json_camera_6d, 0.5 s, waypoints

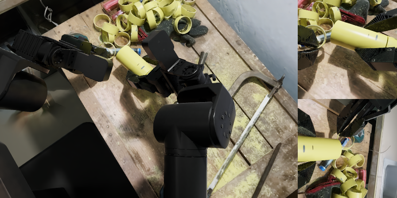R -33 -92 701, -53 -29 80, 70 -68 22, 52. L -130 -115 723, 34 -7 94, -34 92 19, 3. Camera 707, 0 -31 -95
{"right": {"position": [-0.033, -0.092, 0.701], "rotation": [-0.481, -0.674, -0.561, 0.699, -0.681, 0.219], "gripper": 0.052}, "left": {"position": [-0.130, -0.115, 0.723], "rotation": [0.877, 0.384, -0.288, -0.340, 0.921, 0.191], "gripper": 0.003}}

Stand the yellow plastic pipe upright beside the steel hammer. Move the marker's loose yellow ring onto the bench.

{"right": {"position": [-0.018, -0.065, 0.685], "rotation": [-0.499, -0.690, -0.525, 0.745, -0.651, 0.147], "gripper": 0.010}, "left": {"position": [-0.130, -0.098, 0.719], "rotation": [0.877, 0.324, -0.356, -0.311, 0.946, 0.095], "gripper": 0.000}}
